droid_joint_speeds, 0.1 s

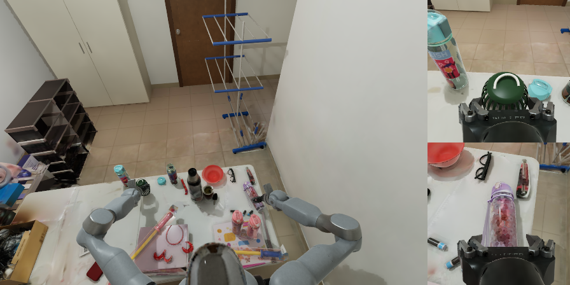R joints 12 28 -81 91 96 -27 14, 569 -328 92, 51 15 -85, 27 -96 0, 83. L joints 152 45 -62 -62 -133 4 -7, 730 460 128, 70 8 -71, 11 -99 0, 80. Camera -74 -5 1375, 68 -4 -73, -10 -99 -3

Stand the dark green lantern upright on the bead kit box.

[0.00, 0.00, 0.00, 0.00, 0.00, 0.00, 0.00, 0.18, -0.56, -0.31, 0.20, -0.85, 0.39, -0.08, -0.16, 0.61]
